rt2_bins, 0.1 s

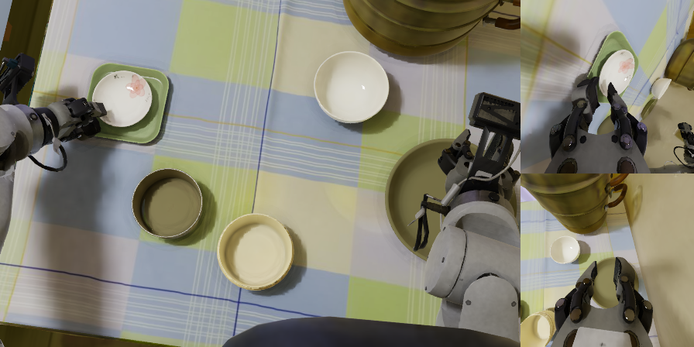R 469 -215 221, 80 -14 -58, -18 -98 0, 31. L 504 357 33, 49 -39 -78, 46 -64 62, 13. Camera 185 44 1048, 24 3 -97, 12 -99 0

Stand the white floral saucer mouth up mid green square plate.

0 128 128 128 128 128 128 192 125 131 140 128 128 128 176
